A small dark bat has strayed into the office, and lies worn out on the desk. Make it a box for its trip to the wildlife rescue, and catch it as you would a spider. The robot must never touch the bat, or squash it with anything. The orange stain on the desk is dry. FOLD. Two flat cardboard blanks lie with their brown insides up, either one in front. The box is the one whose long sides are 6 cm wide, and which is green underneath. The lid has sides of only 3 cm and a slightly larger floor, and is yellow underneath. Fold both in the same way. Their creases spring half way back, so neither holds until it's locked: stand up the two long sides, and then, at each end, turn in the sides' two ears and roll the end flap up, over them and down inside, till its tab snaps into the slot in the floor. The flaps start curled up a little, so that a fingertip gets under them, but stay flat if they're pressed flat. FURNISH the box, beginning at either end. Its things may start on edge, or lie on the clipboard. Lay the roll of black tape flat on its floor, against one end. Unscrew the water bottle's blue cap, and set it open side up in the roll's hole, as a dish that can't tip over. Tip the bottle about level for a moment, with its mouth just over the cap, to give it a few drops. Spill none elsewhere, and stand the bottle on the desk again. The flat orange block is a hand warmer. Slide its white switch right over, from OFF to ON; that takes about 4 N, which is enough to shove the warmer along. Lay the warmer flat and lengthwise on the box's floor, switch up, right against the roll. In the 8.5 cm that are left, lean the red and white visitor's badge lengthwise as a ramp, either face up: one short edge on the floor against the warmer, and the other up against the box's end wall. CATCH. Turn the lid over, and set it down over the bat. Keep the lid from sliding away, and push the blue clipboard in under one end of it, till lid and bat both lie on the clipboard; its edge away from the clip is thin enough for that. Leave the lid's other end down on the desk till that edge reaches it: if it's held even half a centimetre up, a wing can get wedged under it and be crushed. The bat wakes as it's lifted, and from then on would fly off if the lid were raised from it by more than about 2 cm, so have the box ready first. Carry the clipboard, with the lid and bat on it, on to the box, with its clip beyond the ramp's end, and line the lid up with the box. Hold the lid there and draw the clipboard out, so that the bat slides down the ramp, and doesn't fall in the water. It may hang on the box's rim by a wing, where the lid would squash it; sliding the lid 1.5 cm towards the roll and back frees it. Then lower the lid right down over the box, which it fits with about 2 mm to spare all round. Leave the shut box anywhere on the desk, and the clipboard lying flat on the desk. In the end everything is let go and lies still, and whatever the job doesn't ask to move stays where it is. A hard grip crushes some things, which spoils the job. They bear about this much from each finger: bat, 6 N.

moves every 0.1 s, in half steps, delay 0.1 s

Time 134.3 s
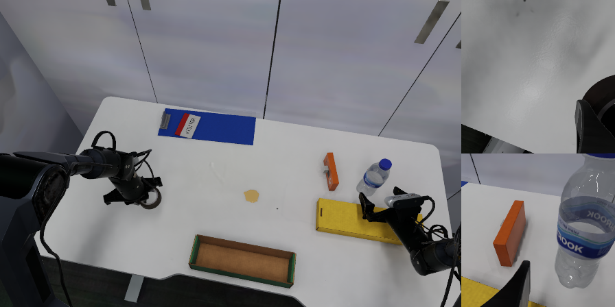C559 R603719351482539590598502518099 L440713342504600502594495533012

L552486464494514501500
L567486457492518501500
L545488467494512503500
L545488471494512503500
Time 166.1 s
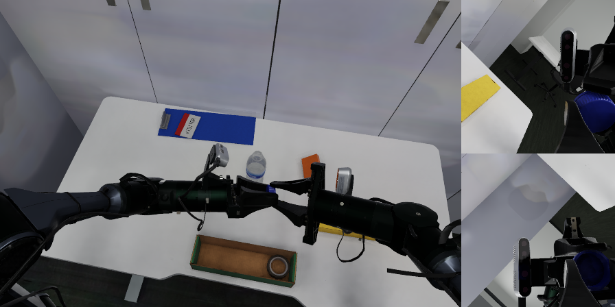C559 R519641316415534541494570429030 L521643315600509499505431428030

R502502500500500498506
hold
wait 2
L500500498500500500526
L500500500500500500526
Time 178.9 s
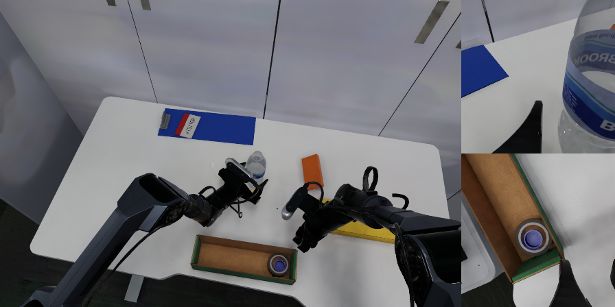C559 R545710316472596500560517578039 L519726371563539567573500431077

R529510558490546522500 L504500497500500500485
R529510558490546522500 L504502497500500500485
R529510556492542524508 L502470498500500500485
R527510554492540524507 L498440498500500500485
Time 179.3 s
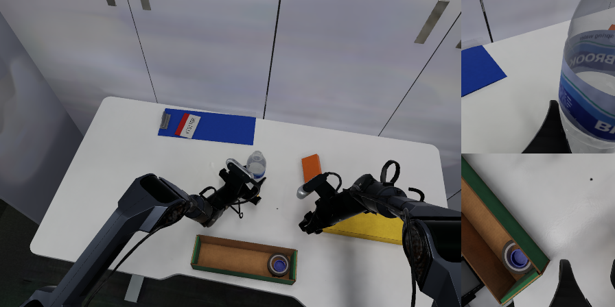C559 R550711325462592504575529560040 L520726370563539567573500431056

R518508543495530519500 L498434498500500500485
R518506541495528517500 L501420482500504500492
R518506541497526517500 L504404467500506500492
R520506543495528519500 L507394452500510500492
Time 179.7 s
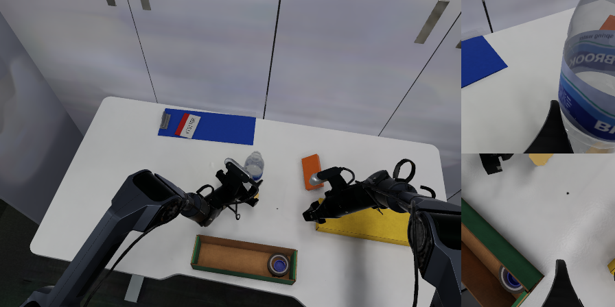C559 R554712332454588508581538545045 L517724366561547564572500431055

R514504532499520515500 L512410467504508497490
R514504532499520515500 L509416464504508497490
R517506537499522516500 L504416455502510500490
R523508545498526521500 L501412441500512502490
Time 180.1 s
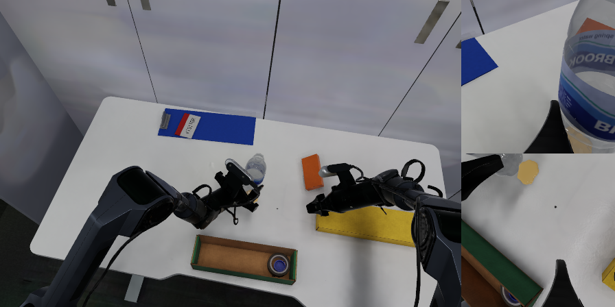C559 R556713337448585513582545535045 L517715358561553559569500428055

R517506534499520515500 L507424462504510497490
R517504535499520516500 L508432456502512500490
R518504539499522518500 L504438444500514502490
R523506547500526522500 L501438429497516505490
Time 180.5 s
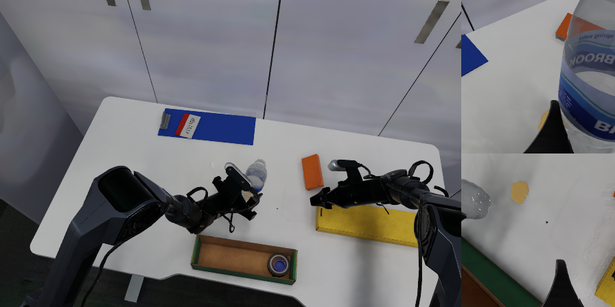C559 R559714342443580518582552525045 L515709349562559553565500424055

R517504535501520516500 L507446450500512500490
R517504535501518516500 L506454448500514502490
R520504541501520518500 L503462440497516505490
R525504548502524522500 L500466425495518507490
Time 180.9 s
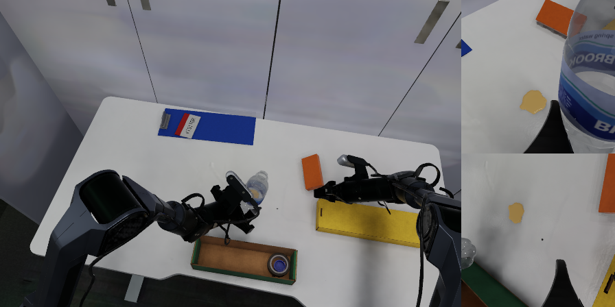C559 R562715348439575525579559516045 L514706338561565545559500420055

R519502537501518518500 L504468446498514502490
R519502537503518518500 L504470446499514504490
R522504543504518522500 L503472438497516507490
R528506550504522524500 L502474424496520509490
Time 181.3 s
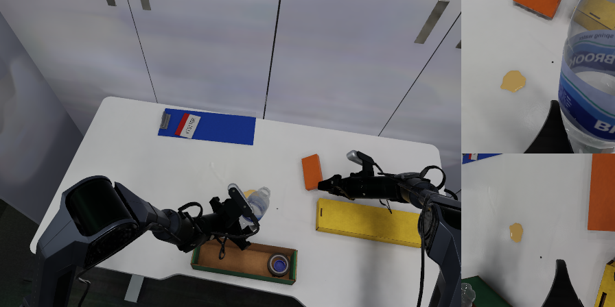C559 R566716354435569532575566508045 L512707326559572536552499415055

R521502537503518518500 L504474446499516504490
R521502537506518519500 L502478447499516504490
R523502545508518521500 L501478439499518506490
R525502548508518523500 L499478431497520507490
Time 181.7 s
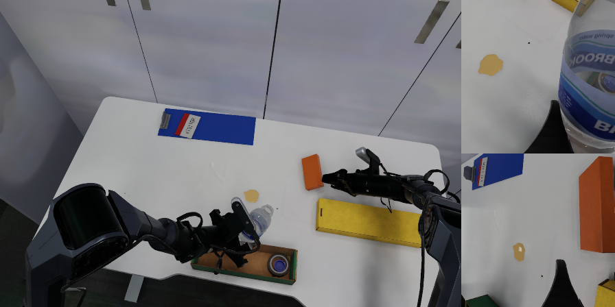C559 R569717360432562540568573502045 L511707315556579527545499411055

R522502539507514517500 L502478447499516504490
R512498522504508511500 L502480457500514502490
R505496513503504507500 L505478464500512500490
R501496508 L506478466502512500490
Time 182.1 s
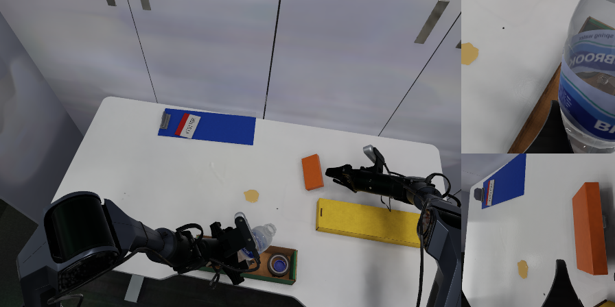C559 R572718364431556546563578500045 L510707305552583519536499407055

R501498508 L505480471502512500490
R503498506 L506480477502510498490
R503498506 L507480482502508498490
R503498506 L507478484502506498490
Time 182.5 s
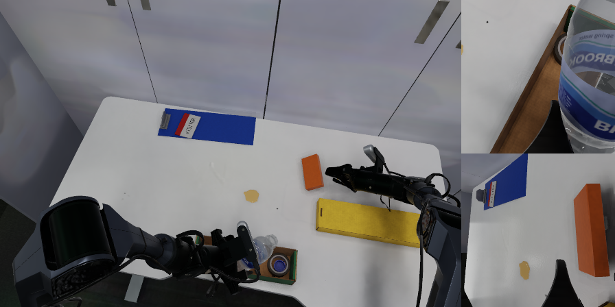C559 R572718365430555546562579499045 L509708300550585515531499405055

R503500504 L507478484501506496490
L507478484501506496490
L508478486501504496490
L509478492503502493490
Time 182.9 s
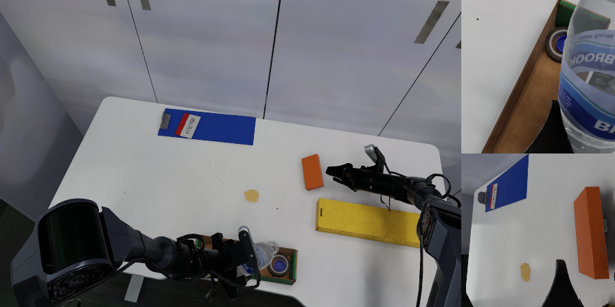C559 R573717365430554547561579499045 L509708297548587513527499404055

L508480499503502493490
L509478502502500491490
L509478504502500491490
L509478504502500491490
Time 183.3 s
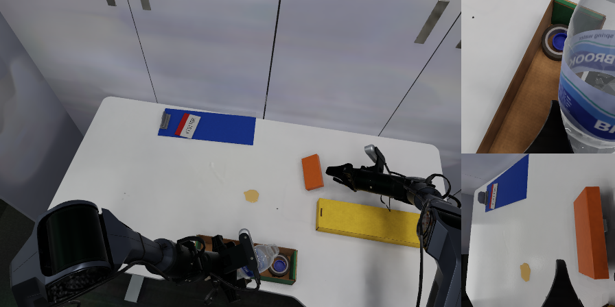C559 R573718365430554547561579500045 L508708296547587512527499404055

L511478504504500491490
L509482504503500493490
L509486504503500495490
L507492503
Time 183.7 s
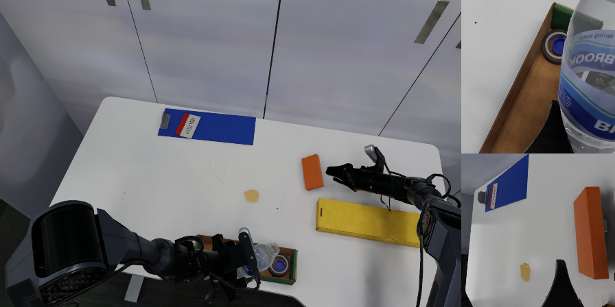C559 R573718365430554547561579500045 L509706296549586513527499404055

L504496501
hold
hold
hold
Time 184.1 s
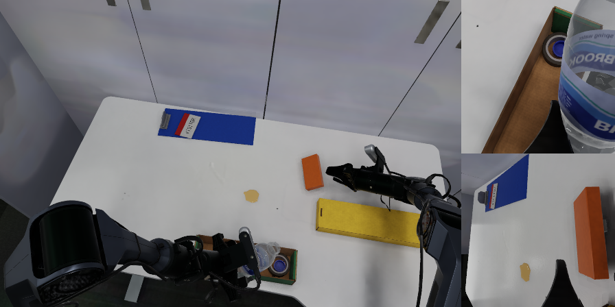C559 R573718365430554547561579500045 L509705296550586514527500404055

hold
L502506522504508511490
L504512542508516523490
L502522553512522532490
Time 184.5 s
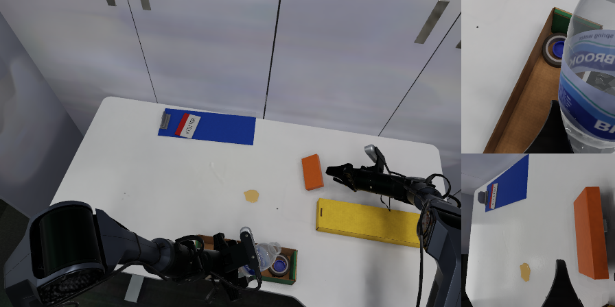C559 R573718365430554547561579500045 L510705297549586513525501403055

L494532554511524539490
L485544539508526541490
L483548528506528542490
L481552518506528542490
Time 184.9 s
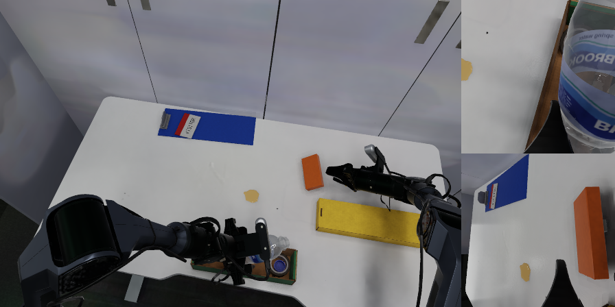C559 R573718365430554547561579500045 L512708305536592514509511401055

L482552514504526542490
L476548511500520545490
L470544504497514547490
L467540500495510550490
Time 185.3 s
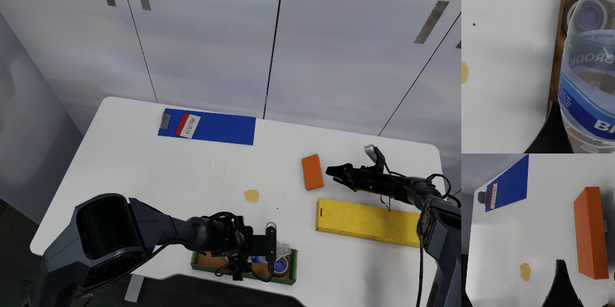C559 R573718365430554547561579500045 L511715308518598512494513401055

L463538499494506552490
L463532499496504554490
L463528499496504556490
L463522499498502555490
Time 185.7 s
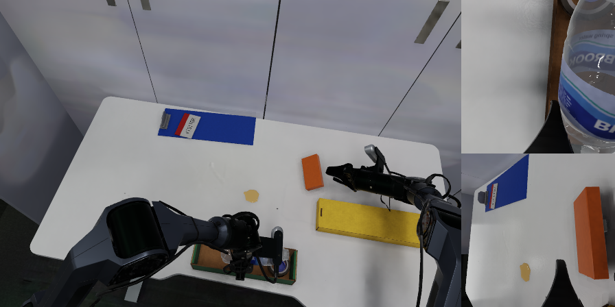C559 R573718365430554547561579500045 L509720308496599509488509401055

L465516498500502555490
R496520509 L463510499503500557490
R494540520499500504500 L465508498505498558490
R484554525 L465504498504498544490
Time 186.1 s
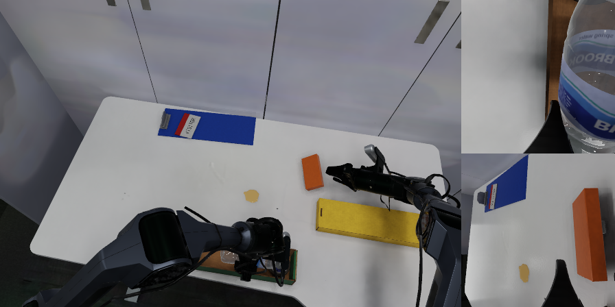C559 R573719366430554548561579500045 L508723308473596510484506401055

R477556527497500507500 L465500498502498530490
R462550527 L467500500502496520490
R453544531 L472500503501496516490
R461526522498498502492 L472500503501498514490
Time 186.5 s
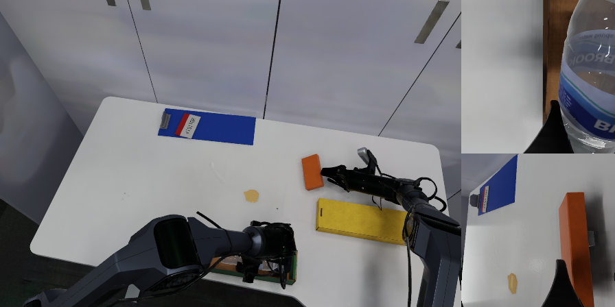C559 R571729371429552548559580500045 L507723307464593511483505402055

R478510512498500500492 L472500501501498514490
R491502506498502500485 L476500501500498512490
R499500504500502500485 L482500501500498510490
R499500504500502498485 L490500502
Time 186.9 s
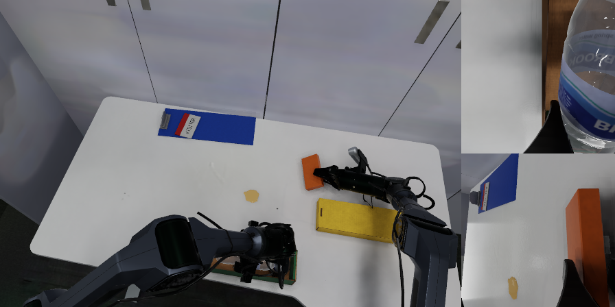C559 R566731372428551546558581501029 L505723307459591511483505401055

R499500504500502498485 L496500501
R499500504500502498487
R501502504500502498489
R503502504500502498493
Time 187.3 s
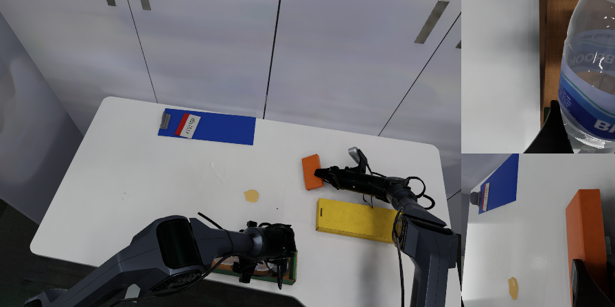C559 R566731372428551546558581501018 L504723307457590511484504401055

R503502504500502498493
R503502504500502498492
hold
hold
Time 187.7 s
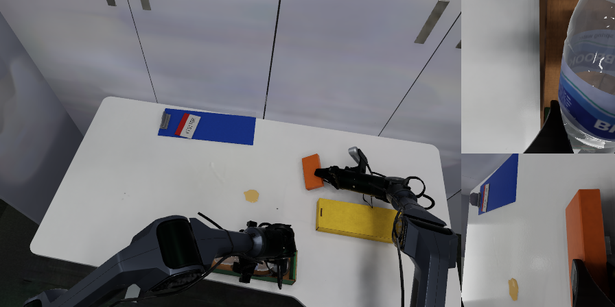C559 R566731372428552547558581500018 L504723307457590511484504401055

hold
R502476500 L502500502499500484490
R500450498 L504498501496500470490
R493450495499502486490 L508496500496500458490
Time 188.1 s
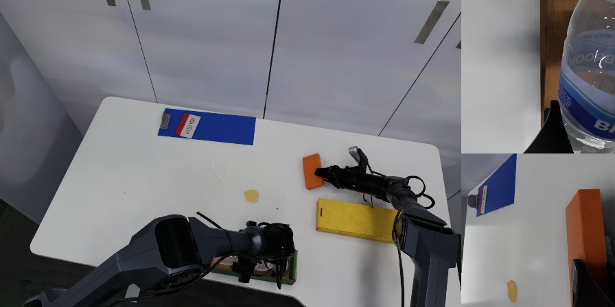C559 R567730373430553547560580499018 L504723308460591511483505401055

R482456493501504473490 L514492497495500454490
R477466494505504462490 L518488497497498452490
R472474493506500458490 L524484496499500451490
R475476495508498458490 L528478495501498451490
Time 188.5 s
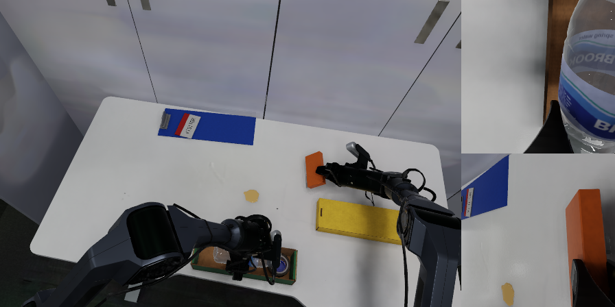C559 R566726372442565549572569495018 L504722308481598509486507401055

R477474496510498457490 L530472496503498451490
R479474498511496459490 L534468496504496448490
R479476498511496459490 L536464497506496448490
R479478498510494457490 L532460498504494448490
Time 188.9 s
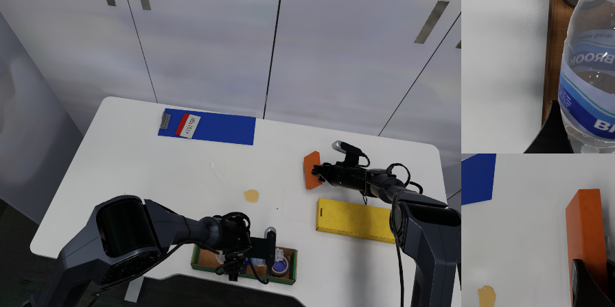C559 R563724370460576552588548497018 L506719307504599510489511401054

R481478495510492457490 L529456501502490449490
R481480497510492457490 L525452501505488450490
R481482497508490458490 L523448504507488450490
R481484497508490456490 L523444506511488449490
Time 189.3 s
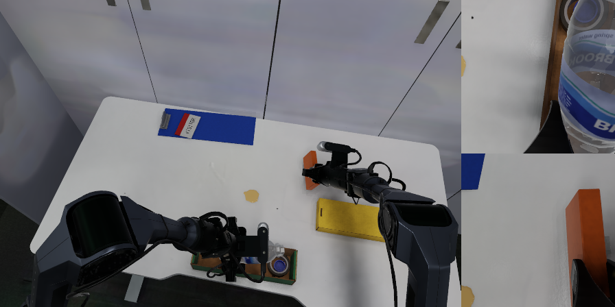C559 R561723369479581554597525502018 L507713307526596512497513401055

R481486497508490456490 L524442508513488449490
R483488497507490460490 L501450528511480459490
R485488499505490464490 L477460549509472470490
R487488498504490469490 L459468563506468478490
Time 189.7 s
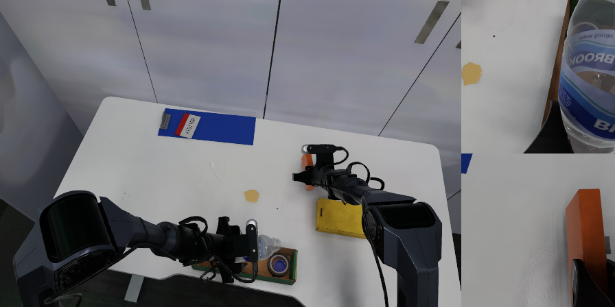C559 R558723368496583556600501506018 L507708307543588518508516402054

R487490498504490469490 L452472568505466483490
R487490498504492469490 L452472568507466482490
R487492498505492471490 L455472565507468482490
R487498496502492469490 L453470566508466480490
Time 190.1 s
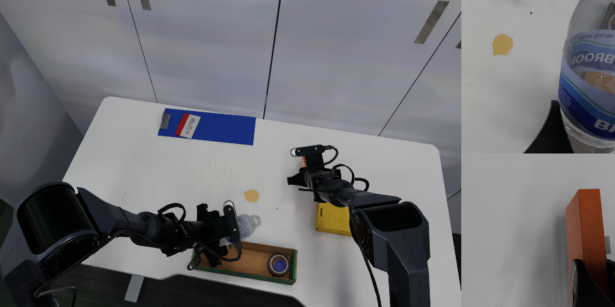C559 R557723368508581558598483510018 L497706317542587526526516405054

R487502496502492467490 L452470568508466480490
R489506496500492469490 L455472563509468482490
R488504500503494471490 L455472563511468482490
R486500503504494469490 L451470566513466481490
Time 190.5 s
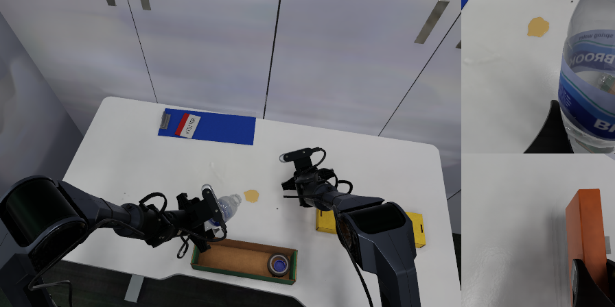C559 R556724367521579558593466513018 L487705327541585534544515411055

R488498502503494471490 L455470563513468481490
R488500502502494469490 L453470566513468481490
R488500502502496469490 L452470568513468481490
R488500502503496471490 L453470564513470483490
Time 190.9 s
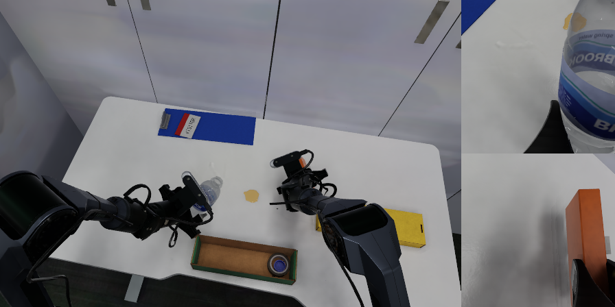C559 R554725366532573560585450515018 L478703335538582543559514421055

R490498502503496481490 L472472546513480485490
R493498503503498483490 L479474541514484487490
R495496505503498485490 L483474538514486489490
R493496505503498485490 L483474538514486489490
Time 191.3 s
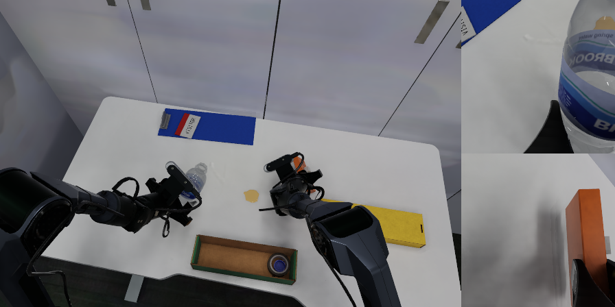C559 R554726366540569560579440516018 L471702342535580548569513429054

R493498503502498487490 L484476536514486489490
R493498503502498489490 L488476533514486489490
R494496503502498491490 L489476530514488489490
R495496505502498491490 L489478529512490490490
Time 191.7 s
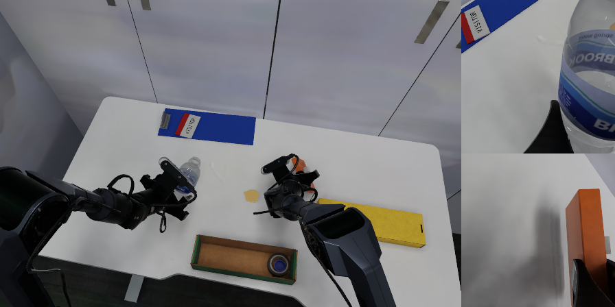C559 R553726366545566561574435516018 L468701345533579552573513433054

R493496505502498491490 L491480526513490491490
R493494505502496491490 L491480526511490492490
R493496505503496493490 L494482523513492491490
R495496505 L498482521511494492490
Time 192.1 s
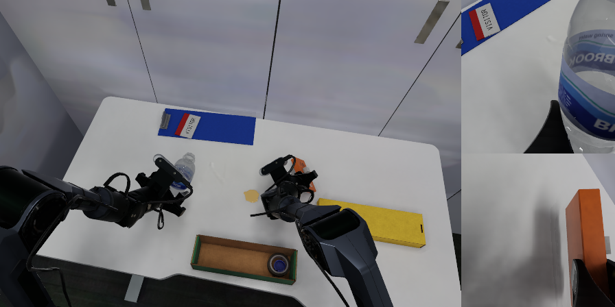C559 R553727365547563561571432516018 L465701347532578554576513436054

R495494507 L502482520511496492490
R495492507 L505484515511498494490
R495492507 L507484515511498494490
R495494507 L507484515511498494490
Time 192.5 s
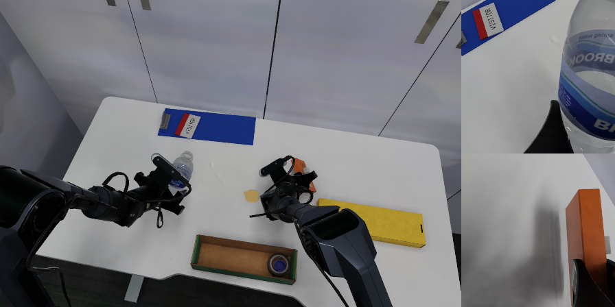C559 R553727365548563561571431516018 L464701348532577555577512438054

R497494505 L507484515511498494490
R496496503 L504486511509498496490
L501492508506498497490
hold
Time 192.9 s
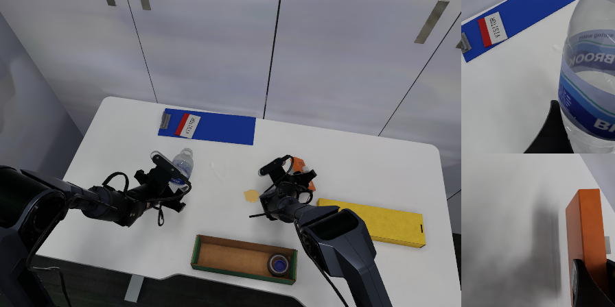C559 R553726366547562562570430516018 L465699350533574558578513439054

hold
hold
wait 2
R498502500500502490490 L477500519502490498490
R496504499502502479490 L455498541505480495490
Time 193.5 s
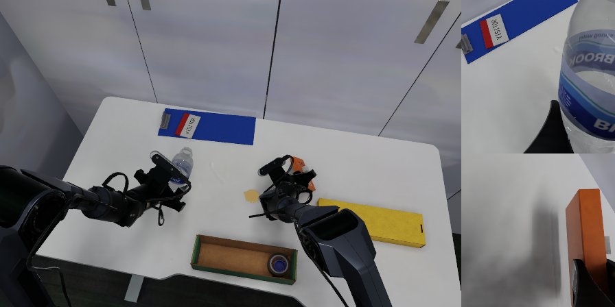C559 R552726366548562563570430516018 L465699350533574559579513440054

R493508493501502473490 L439496556507474493490
R496520491498502480490 L437496565508472490490
R500526492498502488490 L438494569510470490490
R505528493 L440494570510472490490
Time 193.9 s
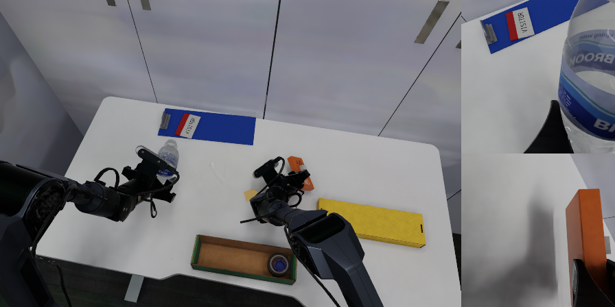C559 R551727367554554564561422514018 L455700357526572564586512451054

R505522495 L461494552509480492490
R503522495 L459496553509480492490
R504524497 L452500558511480492490
R503526495 L444502568511476492490
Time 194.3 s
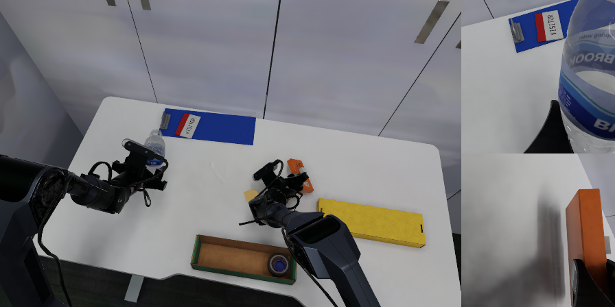C559 R551730366555554563560422514018 L446701365520569570592511462054

R503522495 L455498553509482492490
R504514497 L457500553511484492490
R502506498 L452504558511482494490
R502504500 L446508567513480493490
